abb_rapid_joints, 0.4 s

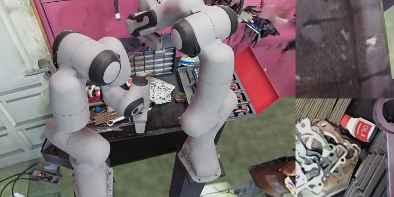R joints 24 6 -12 -126 5 129 -63, 521 -131 251, -5 4 -100, 89 46 -3, 34. L joints -45 8 -7 -164 2 169 93, 200 -18 70, -5 4 -100, -97 22 5, 39. Camera -516 121 1202, 59 -15 -79, -25 -97 0
T_ROB_R: MoveAbsJ [24.4,6.0,-12.2,-126.0,4.8,129.4,-63.1], vmax, fine, tool0;
T_ROB_R: g_MoveTo 33.6;
T_ROB_L: MoveAbsJ [-44.9,8.3,-7.1,-164.2,2.2,168.7,93.4], vmax, fine, tool0;
T_ROB_L: g_MoveTo 39.5;

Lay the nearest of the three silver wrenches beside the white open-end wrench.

T_ROB_R: MoveAbsJ [23.3,1.5,-13.7,-132.3,2.0,132.0,-58.0], vmax, fine, tool0;
T_ROB_R: g_MoveTo 78.0;
T_ROB_L: MoveAbsJ [-51.8,20.9,-7.4,-142.7,3.3,160.0,84.2], vmax, fine, tool0;
T_ROB_L: g_MoveTo 0.0;
